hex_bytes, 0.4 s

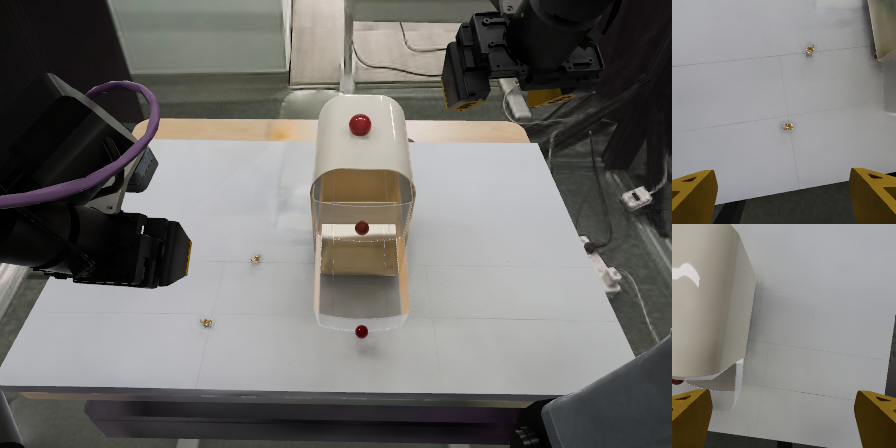R 166 261 422, -5 90 44, 99 0 12, 69. L -198 377 308, 16 84 51, 98 -10 -15, 64. Camera 559, 0 73 68, 100 0 0

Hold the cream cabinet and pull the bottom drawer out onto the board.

8745AD8CA8427C177B615480B769B9723911782703
